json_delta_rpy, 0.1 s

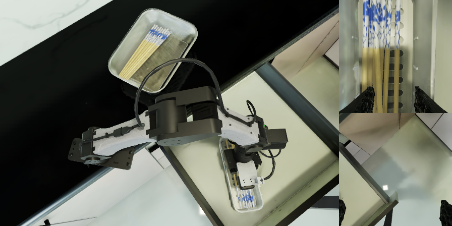R 271 -439 306, 47 1 -88, 1 -100 -1, 94. L 38 -33 -119, -37 -6 -93, -30 95 6, 41. Camera -89 106 718, 33 14 -93, 18 -98 -9

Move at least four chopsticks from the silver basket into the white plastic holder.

{"left": {"position": {"x": 3.0, "y": -1.4, "z": 12.5}, "rotation": {"roll": -0.4, "pitch": -0.1, "yaw": 0.1}, "grip": 0.43}}
